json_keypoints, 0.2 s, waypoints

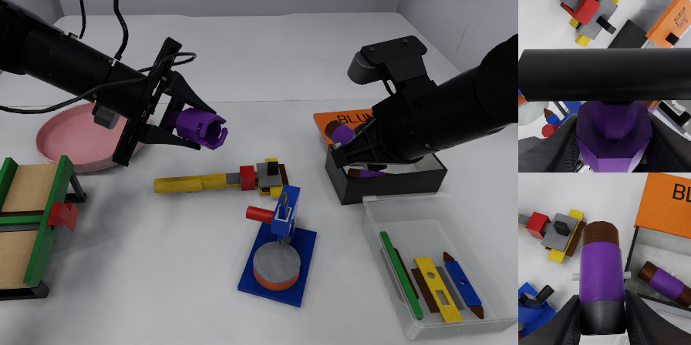R 346 -166 143, 59 26 -77, 41 -91 0, 29. L 385 46 159, 5 -81 -58, 64 -42 64, 42. Camera -2 -16 427, 74 -4 -67, -5 -100 0
{"right": {"points": [275.9, -197.7, 235.0, 336.0, -143.7, 142.9, 356.3, -188.8, 143.0]}, "left": {"points": [379.2, 143.9, 228.6, 404.9, 33.3, 178.9, 365.4, 59.5, 139.0]}}

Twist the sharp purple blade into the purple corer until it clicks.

{"right": {"points": [263.8, -164.3, 256.6, 322.6, -117.0, 162.7, 333.3, -133.9, 163.1]}, "left": {"points": [380.0, 145.3, 228.2, 392.9, 43.4, 165.4, 380.0, 51.6, 152.5]}}
